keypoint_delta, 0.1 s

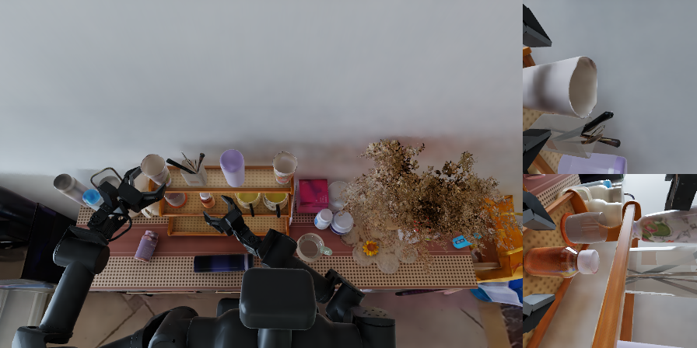R -179 1099 356, -69 18 70, 71 0 70, 77. L -348 932 401, 54 18 82, 83 1 -55, 95. Camera 1302, -1 92 40, 100 1 0

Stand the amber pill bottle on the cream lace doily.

R492500507504500503497499497 L488496484495499504501499497
